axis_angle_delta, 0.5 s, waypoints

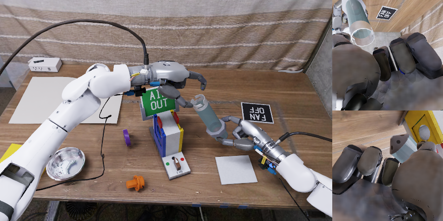R 529 -207 139, 21 91 -36, -98 22 -1, 46, tips -17 -140 238, -16 -193 238, 4 -138 136, 28 -137 128, 36 -151 114. L 549 -101 300, -9 -53 -84, 77 -57 28, 58, tips -62 135 223, -59 202 224, -24 140 124, -1 144 121, 16 150 113. Camera 27 -1 824, 66 -2 -75, -1 -100 1

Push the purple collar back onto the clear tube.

right rotation: 0.70 -0.69 0.16 0.1; gripper: 0.0; thumb: 0.0 0.0 0.0; index: 0.0 0.0 0.0
left position: -0.5 3.2 2.4; rotation: 0.25 0.31 0.92 3.8; gripper: 6.2; thumb: 0.0 0.0 0.0; index: 0.0 0.0 0.0; little: 0.0 0.0 0.0
